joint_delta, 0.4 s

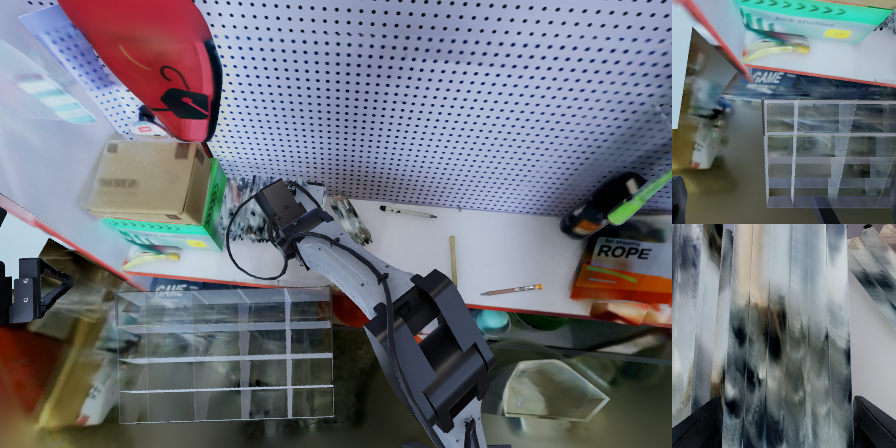R joints 34 124 93 -31 19 38, 459 16 55, 55 -2 -84, -13 -99 -7, 66. L joints 34 84 103 -87 15 31, 266 358 297, 45 -1 -89, 0 -100 1, 98. Camera 108 -30 706, 48 -2 -88, -5 -100 0

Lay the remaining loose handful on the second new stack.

R499514492507495501504
